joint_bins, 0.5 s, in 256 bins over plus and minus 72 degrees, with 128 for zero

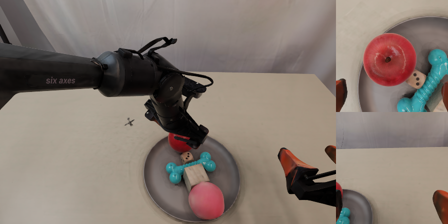R joints 6 0 -1 7 21 0, 177 -276 199, 96 12 -25, 10 -99 -9, 100. L joints -43 116 -83 3 44 -14, 299 -43 109, 26 -21 -94, -63 -78 0, 100. Camera -16 -11 499, 70 -1 -71, 1 -100 2

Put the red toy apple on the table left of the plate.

128 128 128 128 128 128 255 129 143 126 128 116 128 255
